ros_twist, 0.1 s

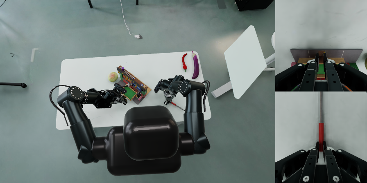R 309 -245 17, -14 -19 -97, -80 60 -1, 12. L 345 108 78, 27 -28 -92, 71 71 -1, 12. Camera 9 17 1214, 31 -1 -95, -7 -100 -1

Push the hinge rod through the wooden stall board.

right_twist: {linear: {x: -0.004, y: -0.006, z: 0.100}, angular: {x: 0.00, y: 0.00, z: 0.00}}
right_gripper: {position: 0.000}
left_twist: {linear: {x: 0.000, y: 0.000, z: 0.000}, angular: {x: 0.00, y: 0.00, z: 0.00}}
left_gripper: {position: 0.000}
